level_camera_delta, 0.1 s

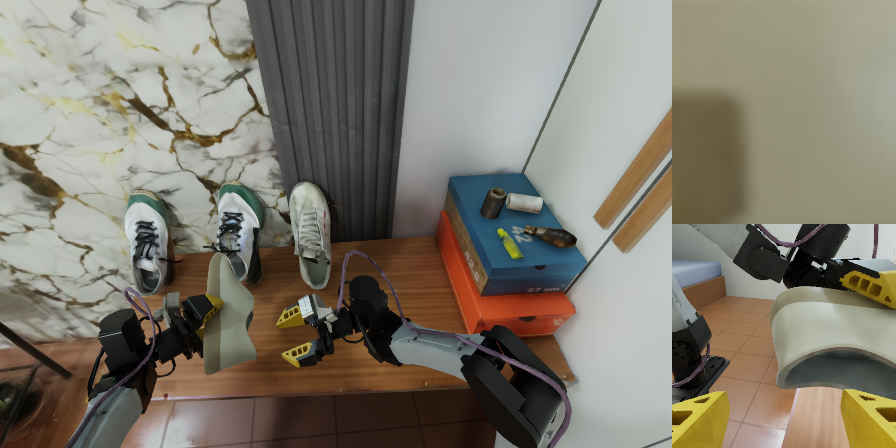R -110 644 306, -96 3 -28, -28 -5 96, 58. L -263 667 369, 71 21 67, 17 -98 12, 85. Camera 872, -1 72 69, 100 2 0

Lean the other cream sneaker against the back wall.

R489505494500495501501 L502471501514505499459
